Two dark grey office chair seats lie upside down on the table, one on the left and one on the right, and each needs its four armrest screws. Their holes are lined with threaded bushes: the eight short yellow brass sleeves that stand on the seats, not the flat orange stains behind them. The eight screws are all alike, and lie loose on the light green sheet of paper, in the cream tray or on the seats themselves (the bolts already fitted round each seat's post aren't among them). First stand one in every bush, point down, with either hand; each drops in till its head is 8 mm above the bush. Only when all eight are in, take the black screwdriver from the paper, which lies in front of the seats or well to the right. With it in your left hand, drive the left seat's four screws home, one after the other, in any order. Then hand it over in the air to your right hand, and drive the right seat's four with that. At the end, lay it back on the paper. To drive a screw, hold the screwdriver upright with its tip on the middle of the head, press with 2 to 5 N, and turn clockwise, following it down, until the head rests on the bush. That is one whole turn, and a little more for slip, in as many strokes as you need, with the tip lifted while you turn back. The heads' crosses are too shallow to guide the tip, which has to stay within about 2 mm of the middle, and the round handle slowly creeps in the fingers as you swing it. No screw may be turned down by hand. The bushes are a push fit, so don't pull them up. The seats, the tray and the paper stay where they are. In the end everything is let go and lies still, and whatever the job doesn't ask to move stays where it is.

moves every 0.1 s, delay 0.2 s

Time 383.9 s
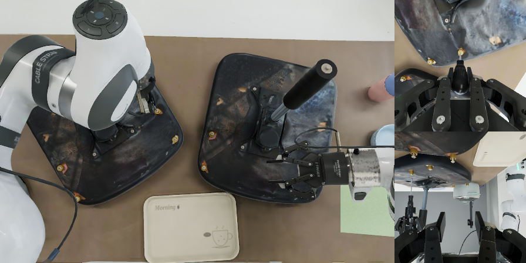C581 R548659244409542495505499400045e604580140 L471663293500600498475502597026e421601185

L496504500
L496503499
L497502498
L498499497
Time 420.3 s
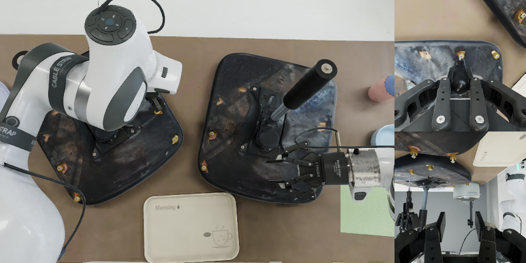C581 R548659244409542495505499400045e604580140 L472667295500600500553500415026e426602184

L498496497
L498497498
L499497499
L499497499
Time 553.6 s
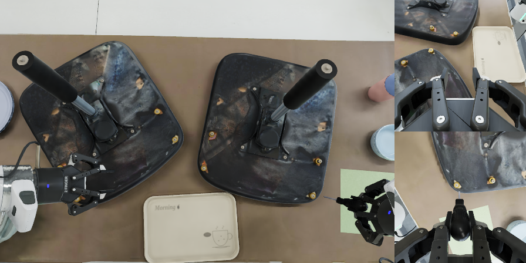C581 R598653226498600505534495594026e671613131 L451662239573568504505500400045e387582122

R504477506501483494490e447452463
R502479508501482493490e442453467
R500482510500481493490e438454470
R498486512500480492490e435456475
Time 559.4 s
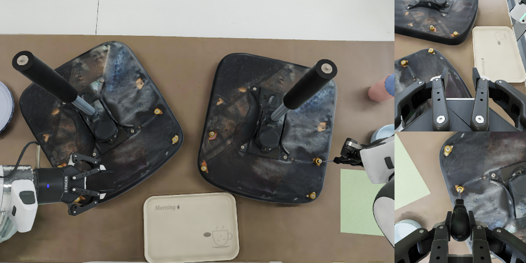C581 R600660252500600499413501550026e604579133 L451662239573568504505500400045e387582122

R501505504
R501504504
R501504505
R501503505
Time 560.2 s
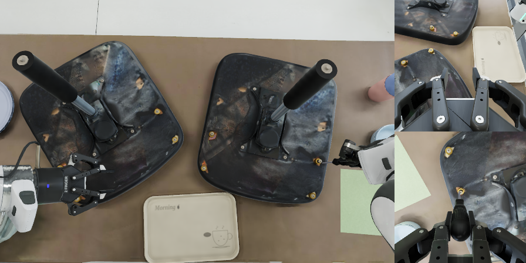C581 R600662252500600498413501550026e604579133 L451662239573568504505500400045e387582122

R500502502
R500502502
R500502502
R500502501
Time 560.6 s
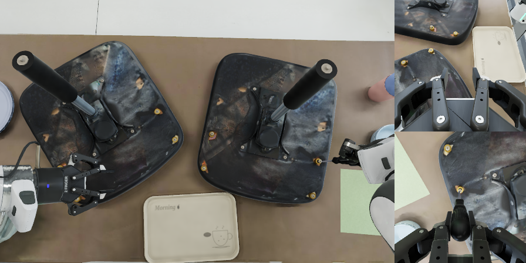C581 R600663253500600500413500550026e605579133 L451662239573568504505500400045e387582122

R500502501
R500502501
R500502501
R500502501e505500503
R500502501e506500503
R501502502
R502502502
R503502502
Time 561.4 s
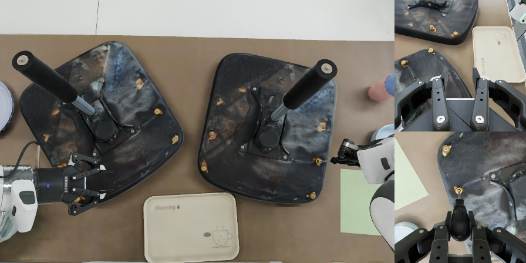C581 R600663253499600500413499550026e605579133 L451662239573568504505500400045e387582122

R502502502
R502502501
hold
hold
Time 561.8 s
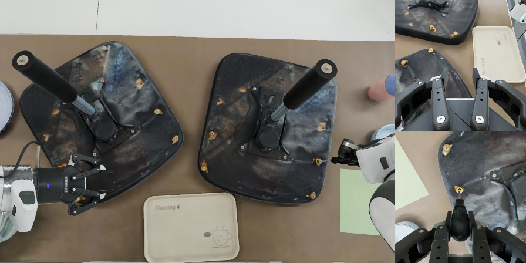C581 R600663253500600500413500550026e606579133 L451662239573568504505500400045e387582122

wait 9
R500501500499501500490e500500502
R500501500499505500490e500500502
R500501500499511500490e500500502
R500501500499517500490e500500502
R500501500499523500490e500500502
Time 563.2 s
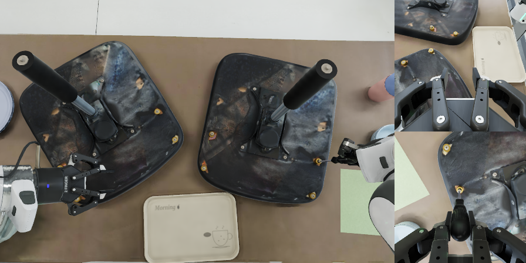C581 R600664253500600500415500552026e606579134 L451662239573568504505500400045e387582122

R500501500499527500490e500500502
R500501500499531500490e499500502
R500501500499533500490e499500501
R501501500499535500490e499500501
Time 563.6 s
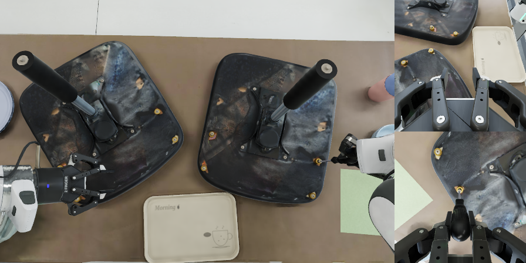C581 R601664253500600499430500571026e606579134 L451662239573568504505500400045e387582122

R501501500499536500490e499500501
R501501499500535500490e499500501
R501501499500533500490e500500501
R500501499500530500490e500500500
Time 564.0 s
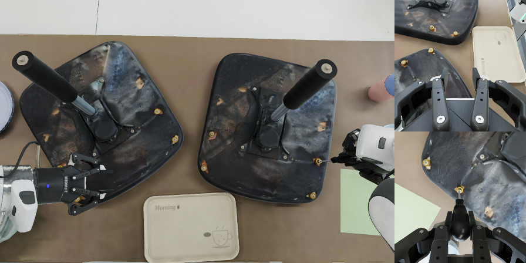C581 R601664253500600499460501592026e606579134 L451662239573568504505500400045e387582122

R500500499499526500490e500500500
R500500499499520500490e500500500
R500500499499514501490e500500500
R500500499499508501490e500500500
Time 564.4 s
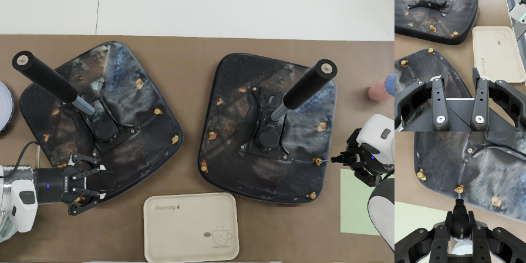C581 R601664253500600499490501599026e606579134 L451662239573568504505500400045e387582122

R500500499499504501490
hold
hold
hold
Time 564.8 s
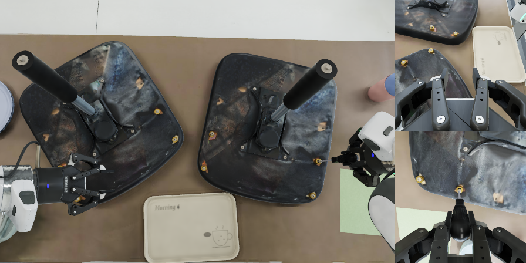C581 R601664253500600499499501600026e606579134 L451662239573568504505500400045e387582122

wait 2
R499500499
R499500498
R499500498500501501490e500500500
R499500498499505501490e500500500
R499500498499511500490e500500500
R499500498499517500490e500500500
R499500498499522500490e500500500
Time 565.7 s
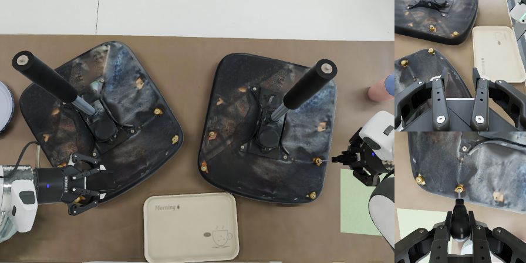C581 R601664253500600499502501600026e606579134 L451662239573568504505500400045e387582122

R499500498500527500490e500500500
R499500498500531500490e500500499
R499500498500533500490e500500499
R499500498500534500490e500500499
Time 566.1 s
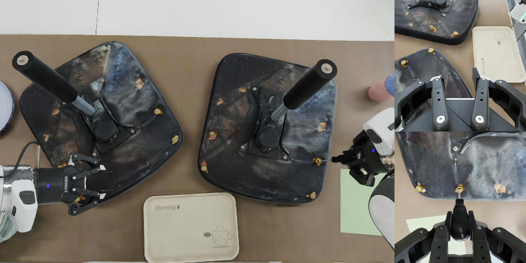C581 R601664253500600499526501597026e606579134 L451662239573568504505500400045e387582122

R499500498500535500490e500500499
R499500498500534500490e500500499
R499500498500532500490e500500499
R499499498500529500490e500500499
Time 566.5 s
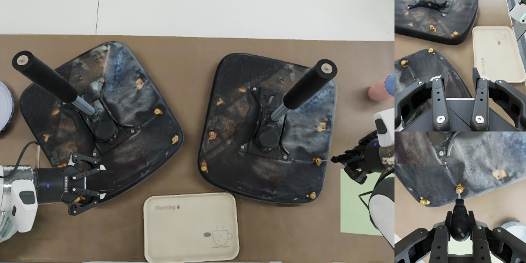C581 R601664253500600499559501581026e606579134 L451662239573568504505500400045e387582122

R499499499500525500490e500500499
R499499499500520500490e500500499
R499499499500514501490e500500499
R499499499500508501490e500500499
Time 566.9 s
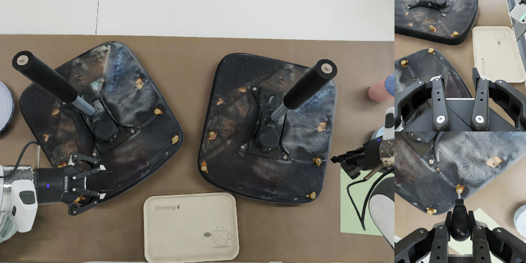C581 R602664253500600499580501560026e606579135 L451662239573568504505500400045e387582122

R499499499500504501490
R498499499
R498499499
R498499499
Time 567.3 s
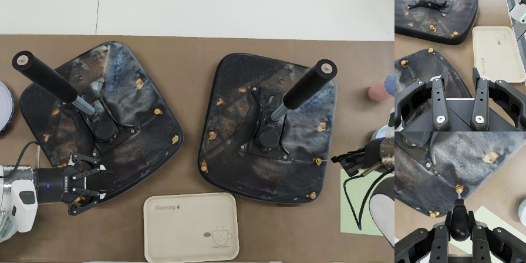C581 R602664253500600499585501552026e606579135 L451662239573568504505500400045e387582122

R498499499
R498499499
R498499499
R499499499
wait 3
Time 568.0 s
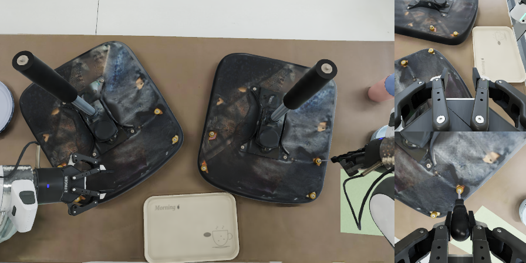C581 R602664253499600499586501551026e606579135 L451662239573568504505500400045e387582122

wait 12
R500499499500501499490e500500499
R500499499500505499490e500500499
R500499499500510499490e500500499
R501500499500518499490e500500499
R501500499500524499490e500500499
R501500499500529499490e500500499
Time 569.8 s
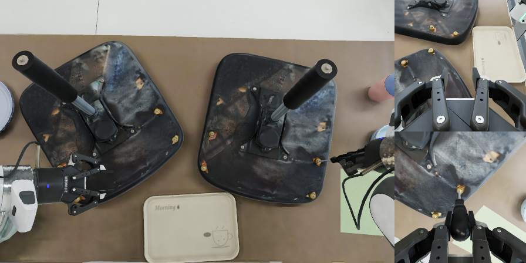C581 R601664253499600499588502547026e606579135 L451662239573568504505500400045e387582122

R501500499500533499490e500500499
R501500499500536499490e500500499
R502500499500538499490e500500499
R502501499500538499490e500500499
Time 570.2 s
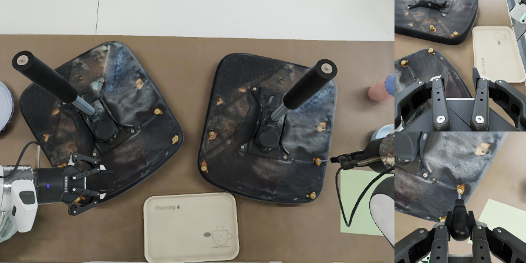C581 R601664253499600499598501521026e606579135 L451662239573568504505500400045e387582122

R502501500500537499490e500500499
R502501500500535499490e501500499
R502501500500532499490e501500499
R502501500500528499490e501500499
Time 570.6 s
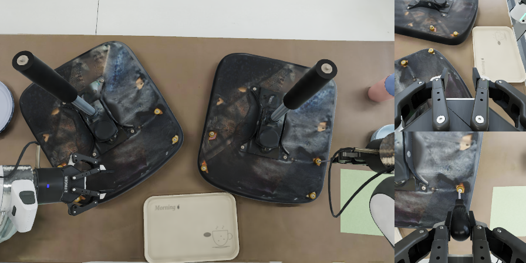C581 R601664252499600499599501484026e606579135 L451662239573568504505500400045e387582122

R502501500500523499490e501500499
R502501501500517499490e501500499
R502501501501511500490e501500499
R502501501501506500490
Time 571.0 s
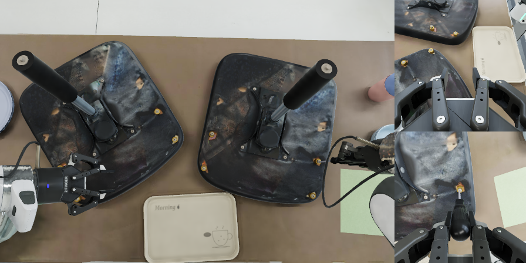C581 R601664252499600499591501459026e606579135 L451662239573568504505500400045e387582122

R502501501501504500490
R502501501501503499490
R502501501501503499490
R502501501
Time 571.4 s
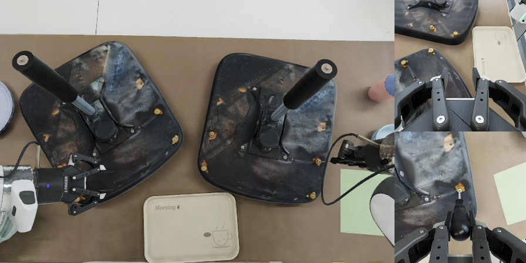C581 R601664252499600499589501455026e606579135 L451662239573568504505500400045e387582122

R502501501
R502501501
R502501501
R502501501
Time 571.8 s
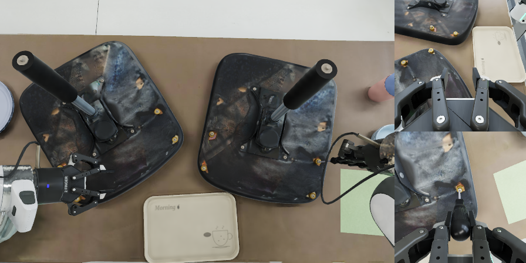C581 R601664252499600499588501453026e606579135 L451662239573568504505500400045e387582122

R502501501
hold
hold
hold
hold
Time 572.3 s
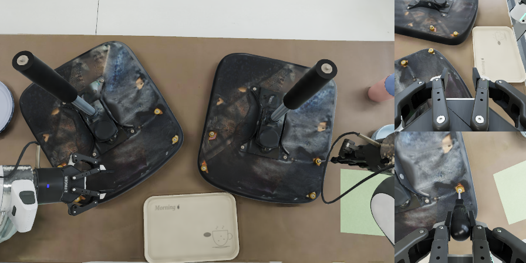C581 R601664252499600499588501452026e606579135 L451662239573568504505500400045e387582122

hold
hold
hold
hold
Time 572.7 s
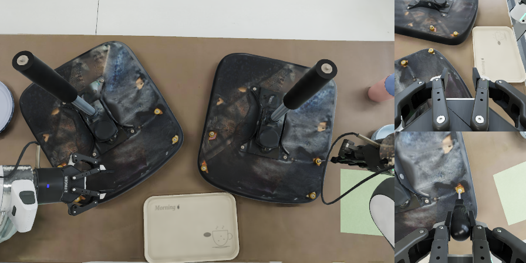C581 R601664252499600500588501453026e606579134 L451662239573568504505500400045e387582122

hold
R501500500499502500490e500500501
R500500500499506500490e500500501
R500500500499511500490e500500501
R499500500499517500490e500500501
R499501500499522500490e500500501
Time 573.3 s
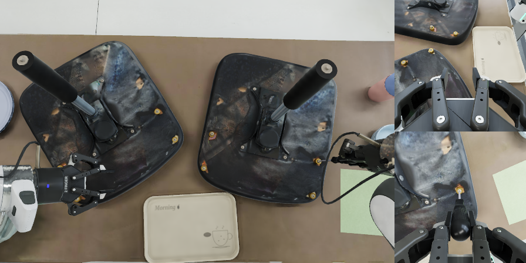C581 R602665252499600500586500450026e606579134 L451662239573568504505500400045e387582122

R499501500499527500490e499500501
R499501500499531500490e499500501
R498501500499533500490e499500501
R498500500499535500490e499500501
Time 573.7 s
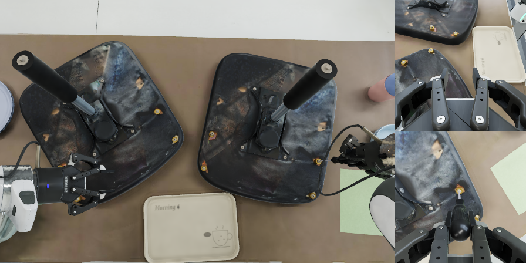C581 R602665252499600500572500431026e606579134 L451662239573568504505500400045e387582122

R498500499499535500490e499500501
R498500499499535500490e499500501
R498500499499533500490e499500501
R498500499499530500490e499500501
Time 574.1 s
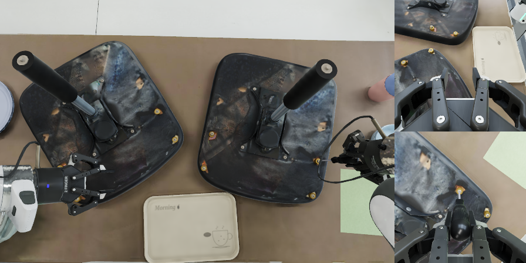C581 R602665252500600500542500409026e606579134 L451662239573568504505500400045e387582122

R497500499499525500490e499500501
R497500499499520500490e499500501
R497500499499513500490e499500501
R497500499499507500490e499500501
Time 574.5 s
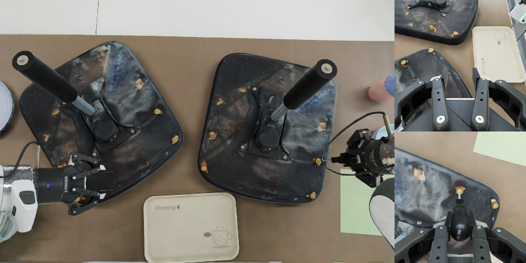C581 R602665252500600500513500401026e606579134 L451662239573568504505500400045e387582122

R497500499499503500490
R497500499
R498500499
R498500499
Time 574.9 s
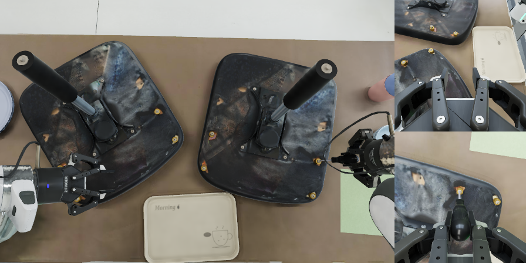C581 R601665252500600500504500400026e606579134 L451662239573568504505500400045e387582122

R498500499
R498500499
R498500499
hold
hold
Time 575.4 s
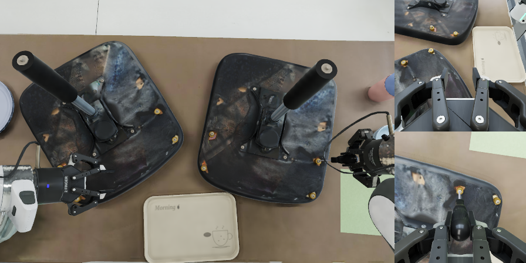C581 R601665252500600500504500400026e606579134 L451662239573568504505500400045e387582122

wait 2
R500500499499502500490e500500501
R500500499499506500490e500500501
R500500500499511500490e500500501
R499500500499517500490e500500500
R499500500499522500490e500500500
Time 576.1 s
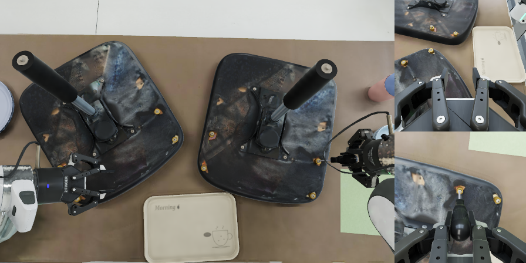C581 R601665252500600500501500400026e606579134 L451662239573568504505500400045e387582122

R499500500500527500490e500500500
R499500500500531500490e500500500
R499500500500533500490e500500500
R499500500500535500490e500500500
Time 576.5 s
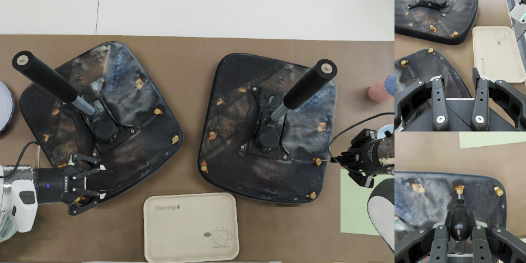C581 R601665252500600500477500403026e606579134 L451662239573568504505500400045e387582122

R499500500500535500490e500500500
R499500500500535500490e500500500
R500500500500533500490e500500500
R500500500500530500490e500500500
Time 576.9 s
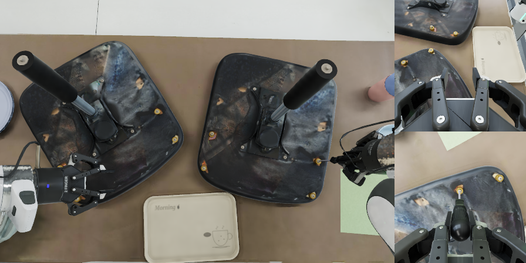C581 R600665252501600499444500417026e606579134 L451662239573568504505500400045e387582122

R500500500500525500490e500500500
R500500500500520500490e500500500
R500500500500514500490e500500500
R501500500500508501490e500500500
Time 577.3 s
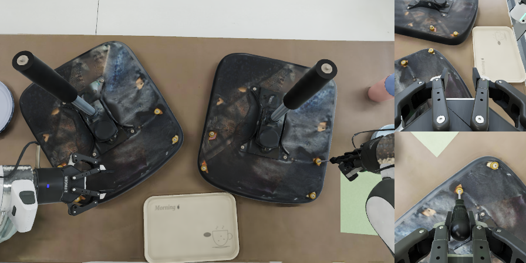C581 R600665252501600499421500438026e606579134 L451662239573568504505500400045e387582122

R501500500500503501490
hold
hold
hold
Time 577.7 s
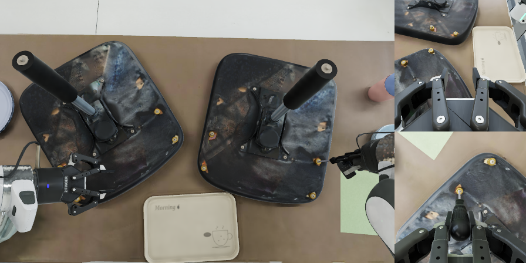C581 R600665252501600499416500445026e606579134 L451662239573568504505500400045e387582122

R501491500
R501483500
R500483500
R500483501
R500486502
R500488502
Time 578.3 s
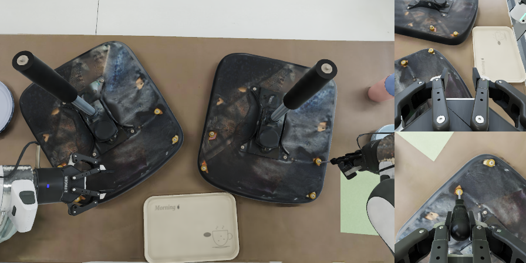C581 R600665252501600498416500446026e606579134 L451662239573568504505500400045e387582122

R500489502501479501490
R500489502501458501490
R500490502501441501490
R500490502501434501490
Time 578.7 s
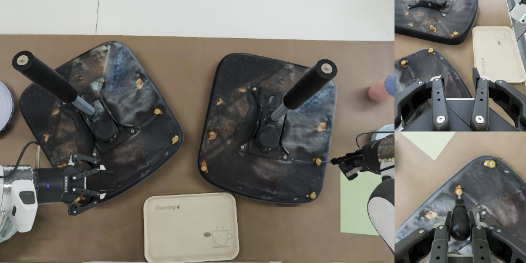C581 R600664252501600498422500438026e606579134 L451662239573568504505500400045e387582122

R500490502501430501490
R500490502501429501490
R501490503501428500490
R501490503501428500490
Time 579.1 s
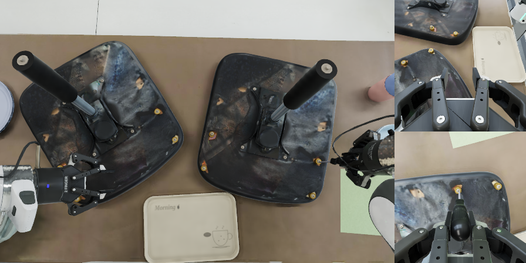C581 R600664252500600498476498403026e607579134 L451662239573568504505500400045e387582122

R501490503501428500490
R501490503502428500490
R502491503502449500490
R502492504502470500490
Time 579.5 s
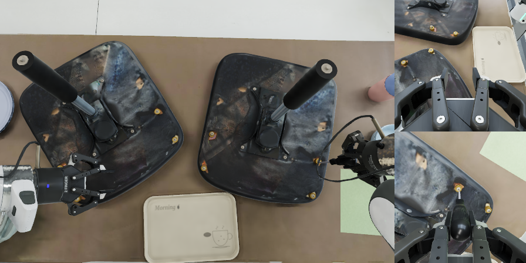C581 R600665251500600498547499412026e608579134 L451662239573568504505500400045e387582122

R502493504502486500490
R502493504502493500490
R503494504502495500490
R503495504502496500490
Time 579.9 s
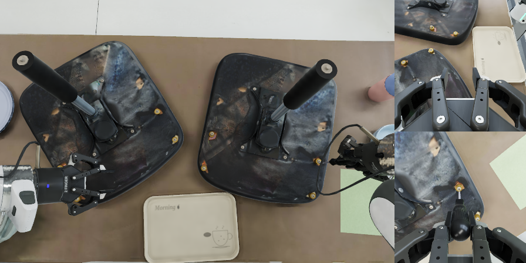C581 R600665251499600498572499431026e609579134 L451662239573568504505500400045e387582122

R503495504502496500490
R502495504502497500490
R502495504502497500490
R502495505502497500490
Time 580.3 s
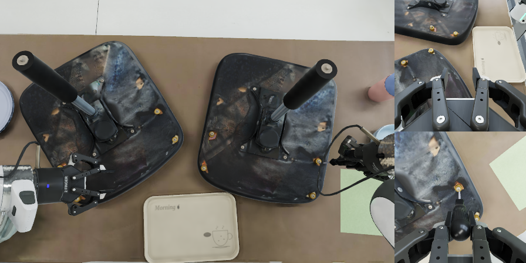C581 R601665251499600498573499431026e609579134 L451662239573568504505500400045e387582122

R501495505503497500490
R501495505503497500490
R501495504
R500496502
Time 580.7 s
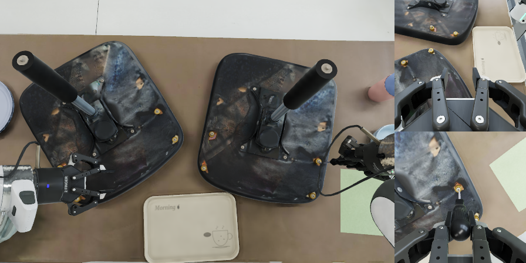C581 R601665252499600498574500433026e609579134 L451662239573568504505500400045e387582122

R500497501
R500499500
hold
hold
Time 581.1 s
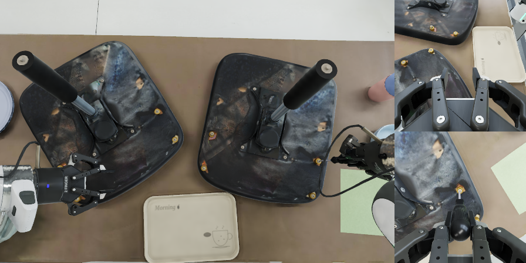C581 R601664252499600500575501434026e609579134 L451662239573568504505500400045e387582122

R500502499
R500503499
R500503499
R500503499
R500503500
R500502500
hold
